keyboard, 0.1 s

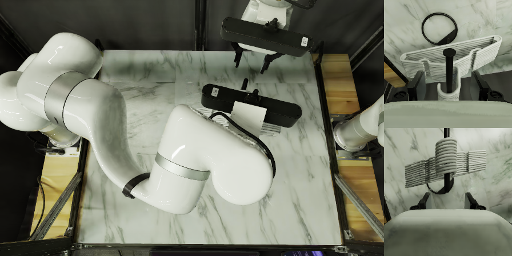R 152 579 377, -9 95 -30, -96 -1 27, 57. L 100 591 179, 12 90 42, -96 0 27, 56. Camera 970, 1 94 34, 100 -1 0

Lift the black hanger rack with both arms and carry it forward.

R> a1 f10 s3 x1 L> d1 f10 w4 x1
